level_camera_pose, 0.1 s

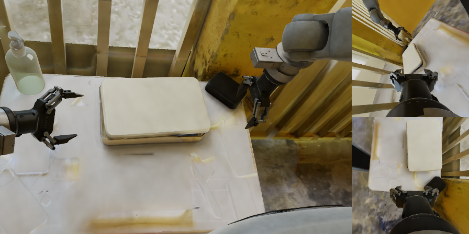R 332 753 514, -14 99 -2, -14 0 99, 102. L -92 725 436, 70 50 51, -8 76 -64, 100. Camera 861, 16 83 53, 98 -19 0
R583688379486599498486500599102 L477681359570550551492576436100

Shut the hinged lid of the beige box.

done
